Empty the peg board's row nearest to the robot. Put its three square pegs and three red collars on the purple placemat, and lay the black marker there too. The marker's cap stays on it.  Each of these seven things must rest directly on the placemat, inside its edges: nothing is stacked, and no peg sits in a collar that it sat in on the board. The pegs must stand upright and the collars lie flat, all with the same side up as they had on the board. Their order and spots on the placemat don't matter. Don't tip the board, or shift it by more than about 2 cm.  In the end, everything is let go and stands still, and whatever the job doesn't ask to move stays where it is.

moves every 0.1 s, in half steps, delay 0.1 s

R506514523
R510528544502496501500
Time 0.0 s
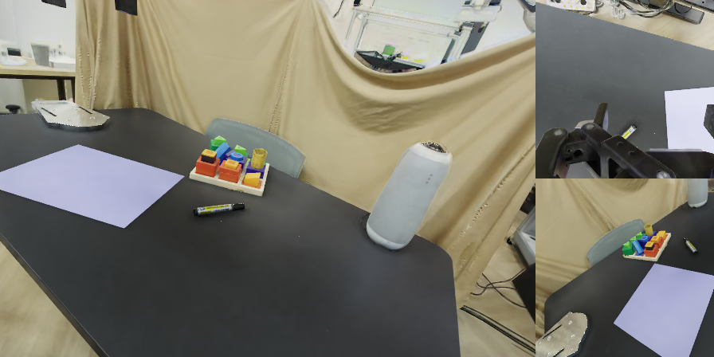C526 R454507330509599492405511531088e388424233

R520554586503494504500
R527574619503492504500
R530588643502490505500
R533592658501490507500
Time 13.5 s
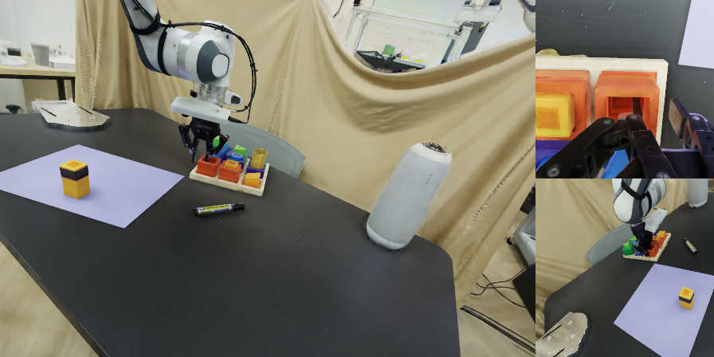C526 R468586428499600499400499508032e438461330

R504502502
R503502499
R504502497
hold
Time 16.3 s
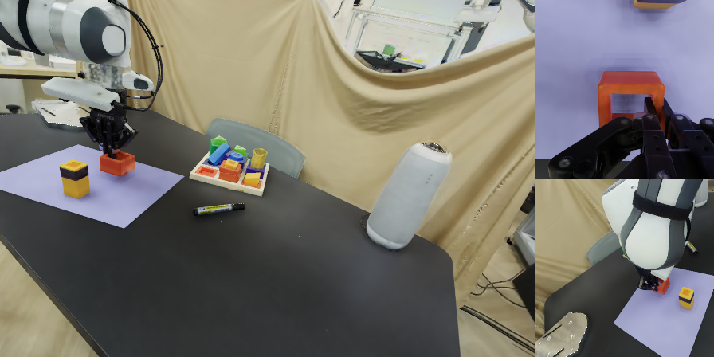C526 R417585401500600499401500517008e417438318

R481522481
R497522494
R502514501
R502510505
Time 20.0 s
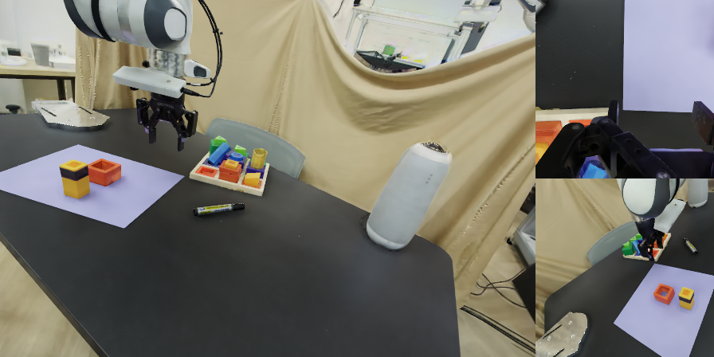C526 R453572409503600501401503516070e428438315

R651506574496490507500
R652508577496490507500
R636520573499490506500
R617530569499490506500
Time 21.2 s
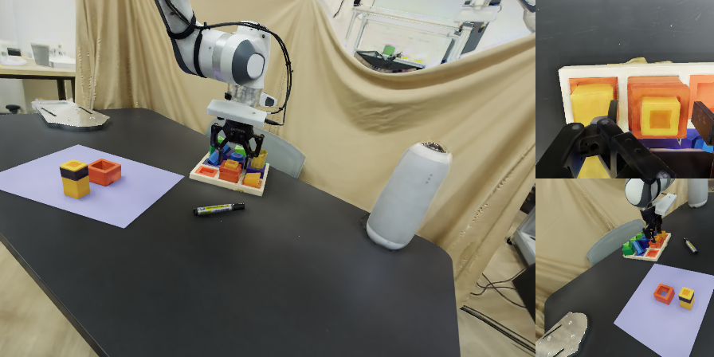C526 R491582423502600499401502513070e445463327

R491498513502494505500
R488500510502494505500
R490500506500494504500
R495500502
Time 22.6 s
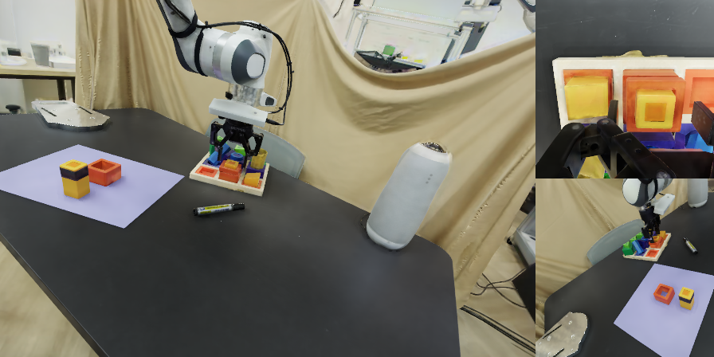C526 R490582425500600500401500510067e445464328

R500500500500500500460
R500500500500500500460
R500500500500500500460
R500500500500500500463
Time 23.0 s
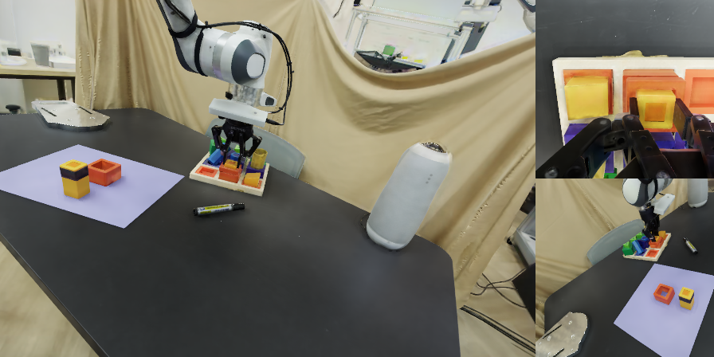C526 R490582425500600500401500510035e445464328

R497480496498500499466
R497462494497500501466
R497440494497500501466
R497422494
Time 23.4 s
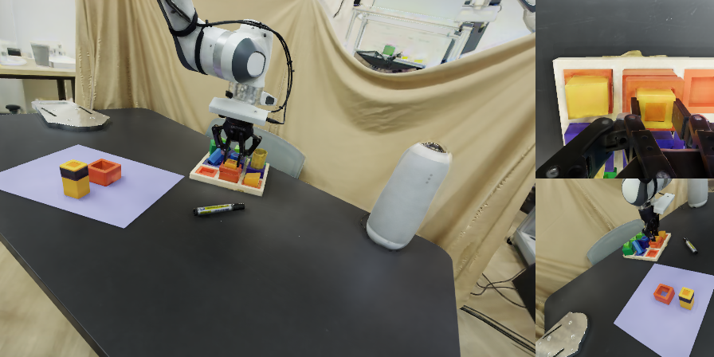C526 R490580425499600499400500510034e444463327

R495412493
R493408492
R470410468500502500490
R447414447503502499490
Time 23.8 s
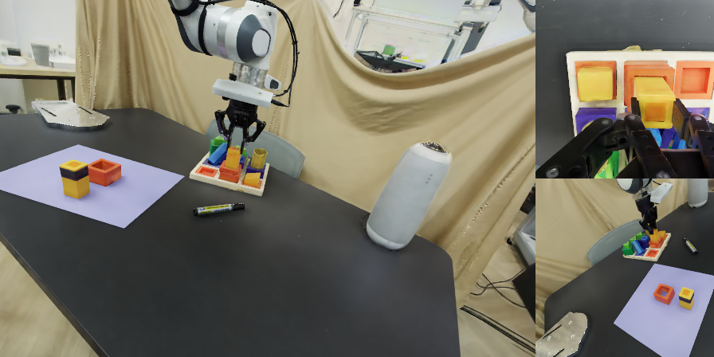C526 R491569426500600499401500510034e443458325

R410434404503504499490
R383450371502506501490
R364468348503508499490
R355478334501510498490
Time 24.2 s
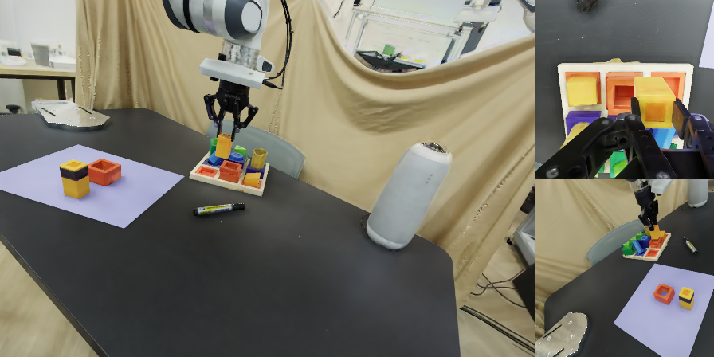C526 R481561418499600499400499510034e438446319

R352484328502510496490
R352486328504510497490
R355494330505510496490
R359500331505510496490
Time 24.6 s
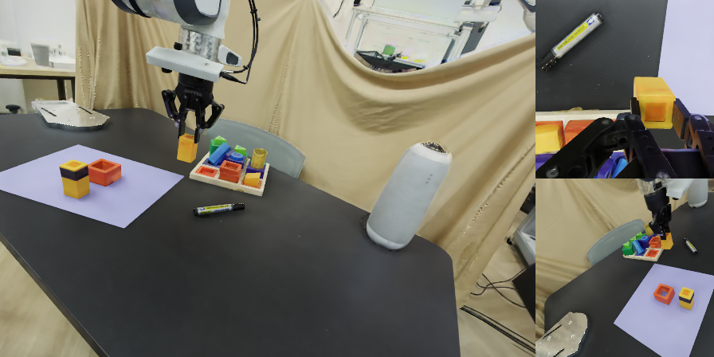C526 R462561399498600497401499512034e429432306

R369528342505510496490
R380554352506510497490
R415580388506508497490
R443596420506506497490
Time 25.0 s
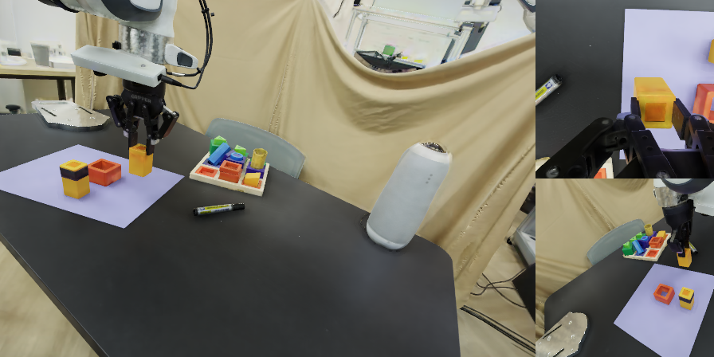C526 R444566379498600497401499515034e421424296

R470582454506506497490
R485568476505504496490
R494550490
R496538495
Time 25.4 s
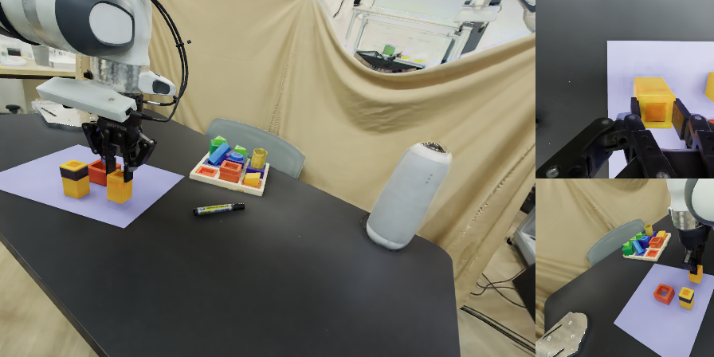C526 R439578372498600498401499517034e422426299

R495524497
R494512499
R496504500
R496500500
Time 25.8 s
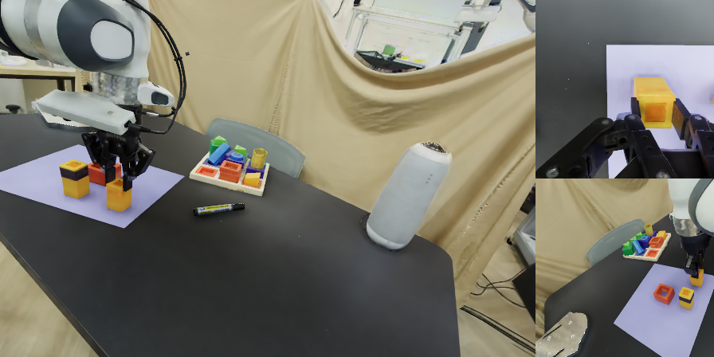C526 R439582371498600498402499517034e423427302

hold
R496500500
R495500497
R494502494
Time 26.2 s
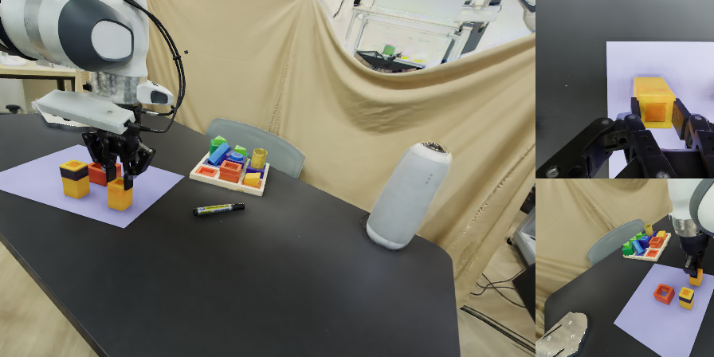C526 R439582372500600499402500518034e423427302

R498502492
R499500493
R500498496
R502498496
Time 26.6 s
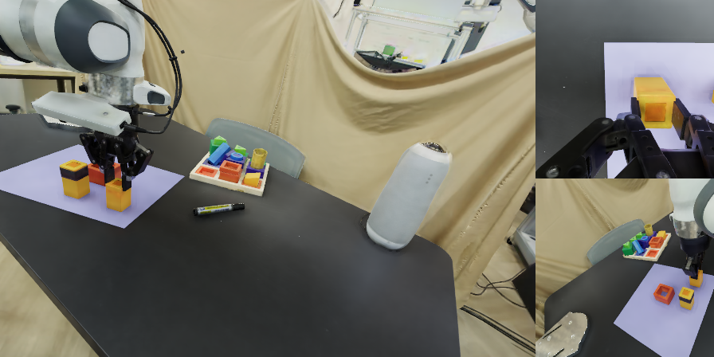C526 R438582372500600500402500518034e423427302

R502498496
R500498496
R499498497
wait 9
R502498501500500500524
R502498501500500500524
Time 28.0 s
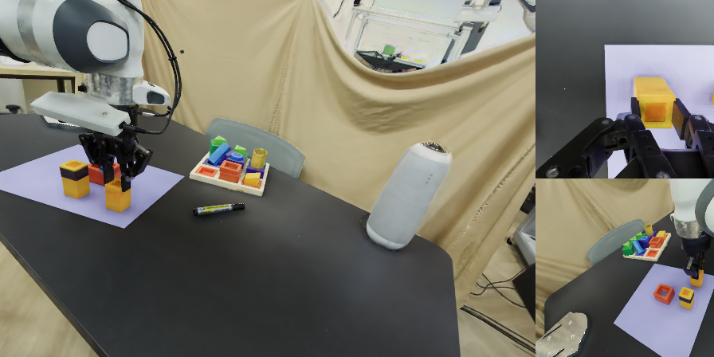C526 R438582371500600500402500518034e423427302

R500498500500500500524
R500498500500500500516
R499476497499500502507
R498456495497500501500
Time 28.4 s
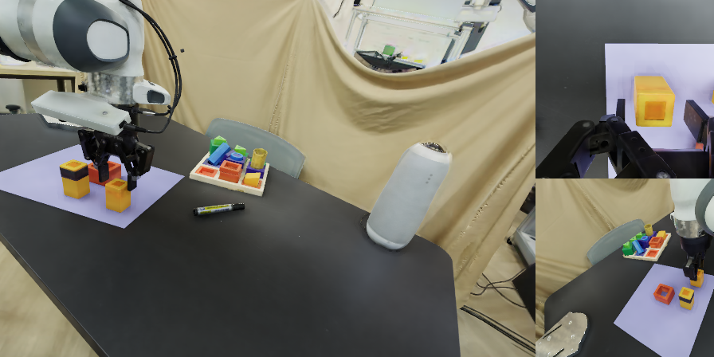C526 R439582372500600500402500518058e423427301

R526442523497498501528
R552436555499496502528
R584452593499494502525
R605474617498494504515
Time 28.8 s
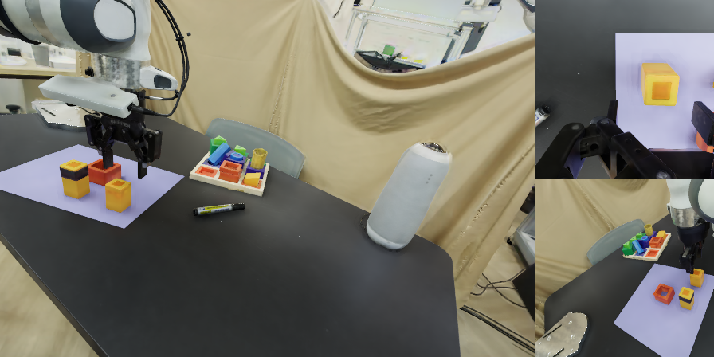C526 R443574375502600501402502518075e422425298

R615500632497492505506
R621526639496492507500
R622542645495490509500
R623550647495490509500
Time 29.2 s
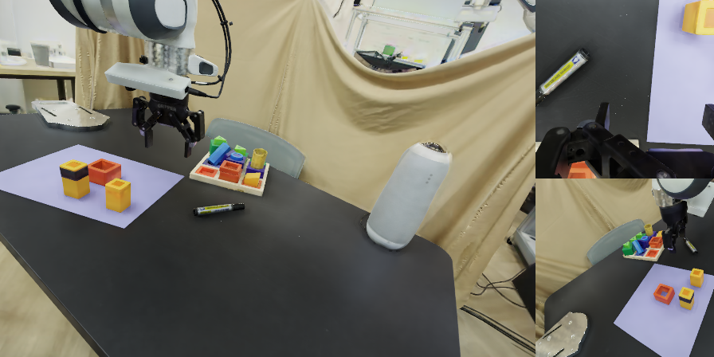C526 R460568391504600502401503515086e427429303

R623552652495490509500
R622552654496490507500
R613558645498490508500
R605564634498490508500
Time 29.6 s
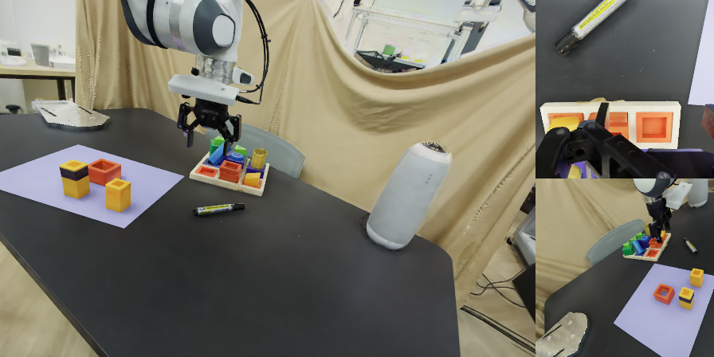C526 R477570409503600501401503512086e436442315

R579574603498492508500
R556580578498494508500
R532580551499494506500
R516574534499496506500
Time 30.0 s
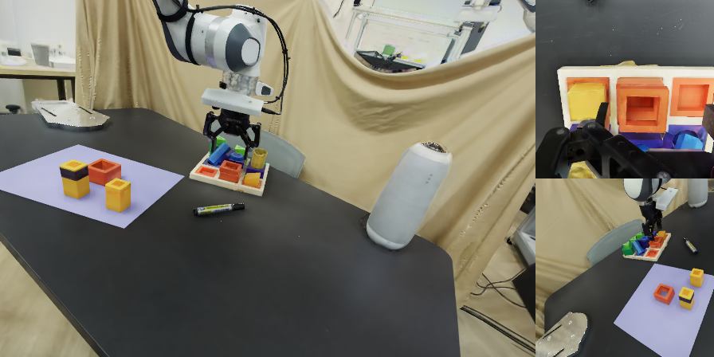C526 R488577422503600500401502510086e443456324

R508554523499496506500
R504536518500496504500
R503524515500496504500
R502520513500496504500
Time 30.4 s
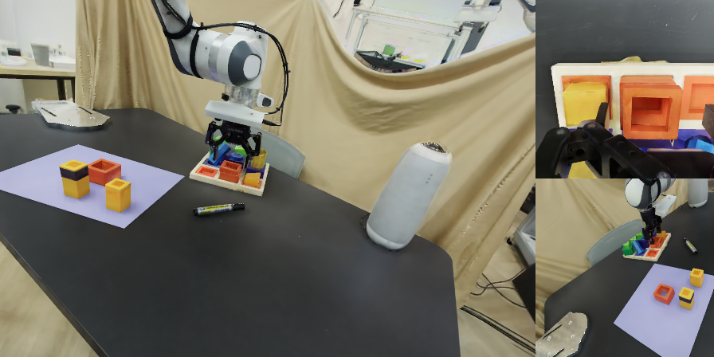C526 R490583424502600500401502510086e444462327

R502520513500496504500
R502522510498496504500
R500520509498496504500
R498516508
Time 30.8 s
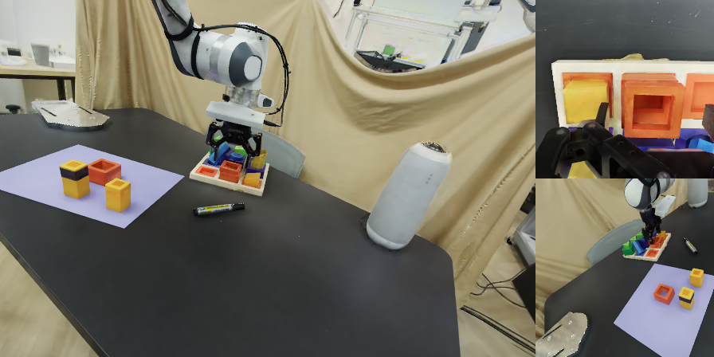C526 R490584425502600500400502509086e445464327

R499508506
R498500504
R499496502
R498494499
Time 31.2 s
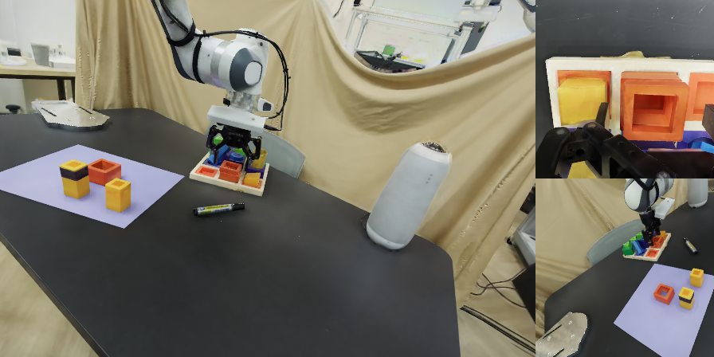C526 R490586426501600500400501508086e445466329

R499496497
R500498496
R498498495
R500498496
R500498496
R500498496
R498498495
R498498495
R497498496
R497498496
R497498496
R497498496
R498498495
R498498495500500500460
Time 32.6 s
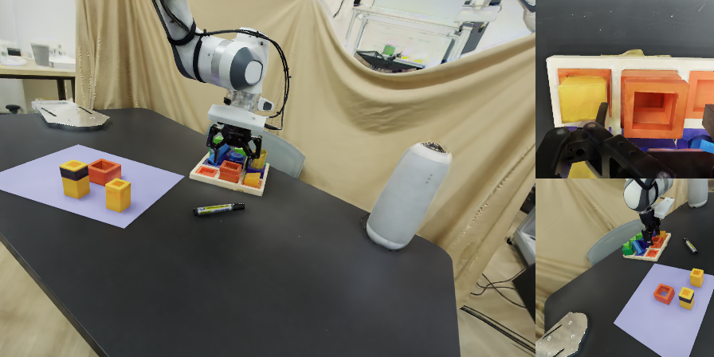C526 R490585426500600500400500508086e445466329

R499496497500500500460
R498496499502500501460
R500498500502500501460
R500500500502500501460
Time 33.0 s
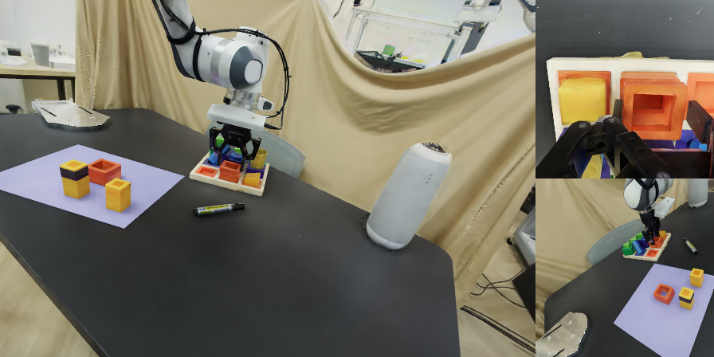C526 R490585425500600499400500508058e445466328

R502502501500500500460
R497478496499500502460
R493454492499500502460
R454442464499502502490
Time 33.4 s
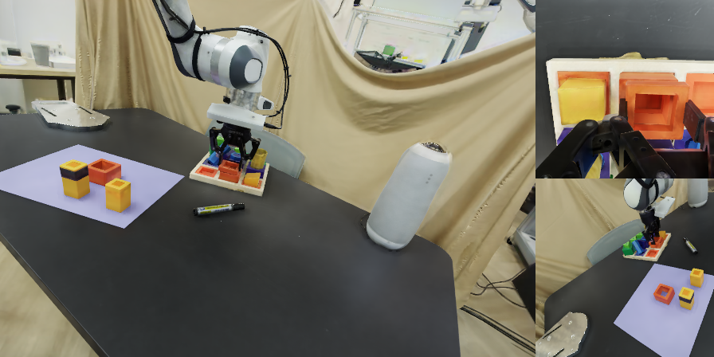C526 R490584425500600500400500508054e444464328

R415438439500504500490
R375452411500508500490
R348466394501510498490
R335482380501512498490
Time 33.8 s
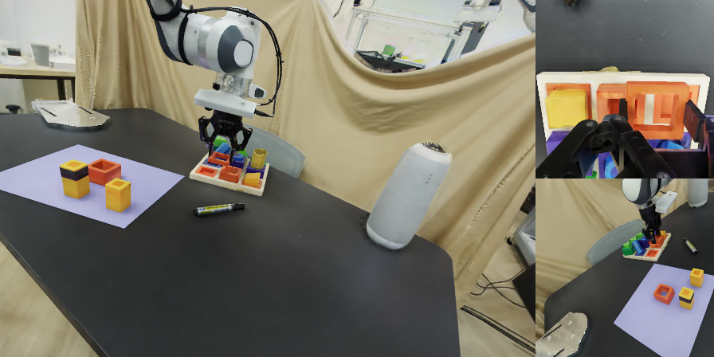C526 R480577419500600499400500509054e440453323

R333492375503512499490
R341512377503512499490
R349528380503512499490
R380556406503512499490
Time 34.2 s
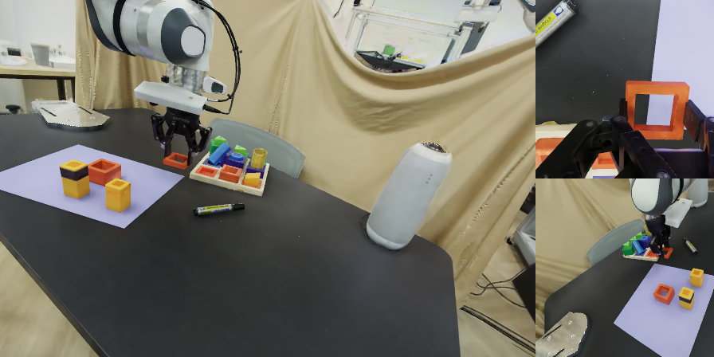C526 R454579399499600498401500513054e430439315

R409576433504510497490
R449572468504508497490
R478564495504504497490
R497552514505502496490
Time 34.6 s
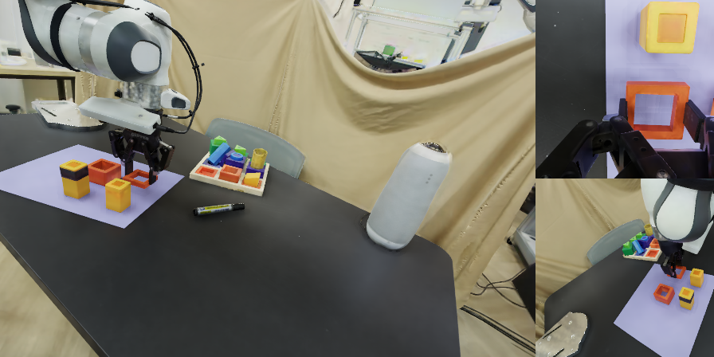C526 R442588388498600498401499517054e426436314

R503544524505502496490
R502532526
R499522527
R498514529
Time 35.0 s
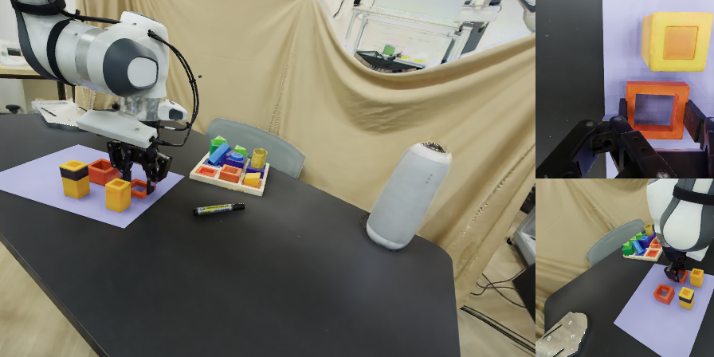C526 R442592387498600498402499517054e427439316

R499512531
R500510530
R500510530
R499510527
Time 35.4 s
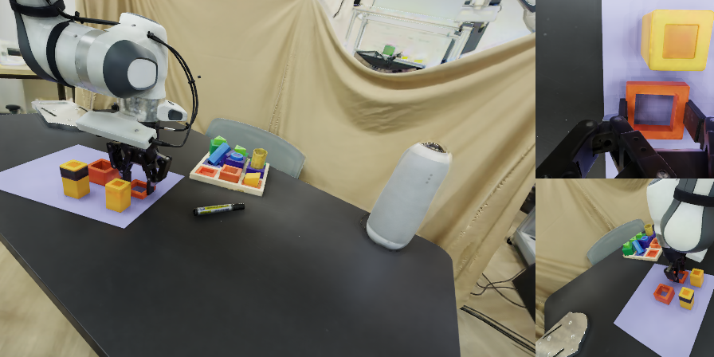C526 R442593388499600499402499517054e427439317

R500510521
R501508514
R503506506
hold
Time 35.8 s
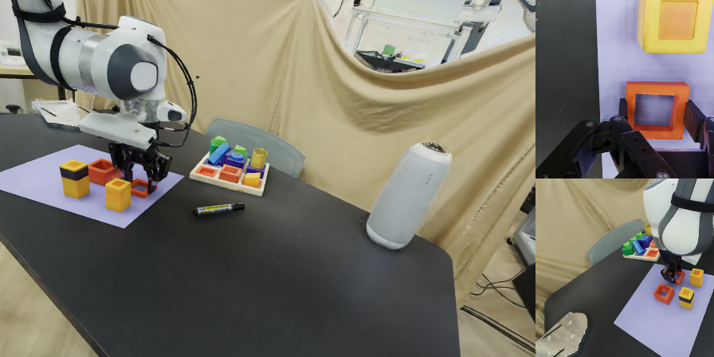C526 R442594391500600500402500518054e427441318

hold
hold
hold
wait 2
R499500497500500500522
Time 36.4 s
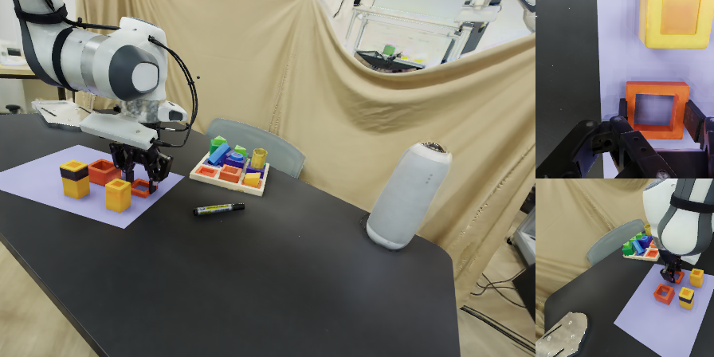C526 R442594391500600500402500518054e427441318

R499498497500500500522
R499498497500500500522
R499498497500500500515
R497474496499500502505
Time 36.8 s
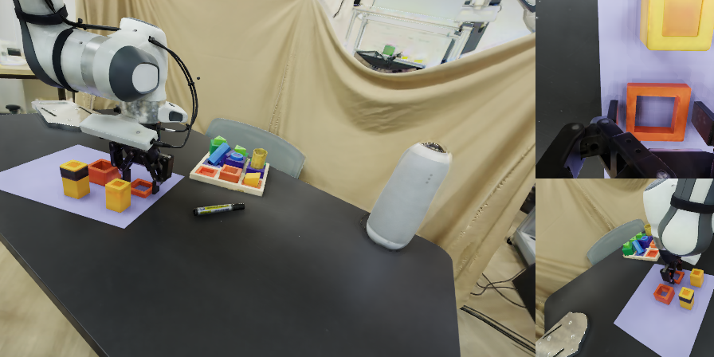C526 R442595391500600500402500518076e427441318

R497452494
R521428516499498502460
R543410534499496502460
R577412559499494502460
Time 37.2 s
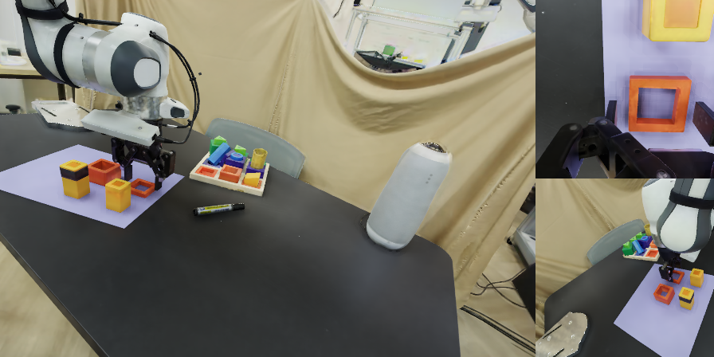C526 R445590393501600501402501518063e428440317

R601422579498490504469
R615442591497488505480
R619460600496486507490
R618480611496486507500
